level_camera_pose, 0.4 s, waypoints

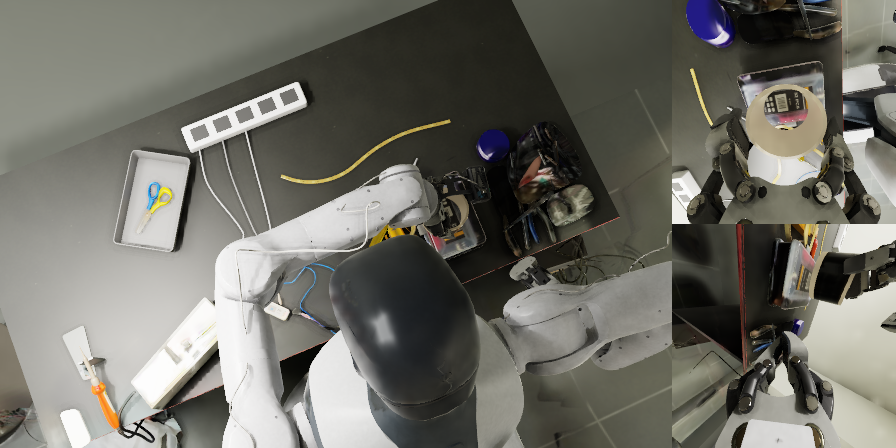R 373 1705 242, -54 54 64, -36 -84 40, 0. L 220 1674 352, 41 91 9, 22 0 -98, 99. Camera 1800, 0 98 19, 100 0 0
R593926311446554564464416540000 L555919338541591509522500402099

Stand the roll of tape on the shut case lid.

L560923339541591509522499402057
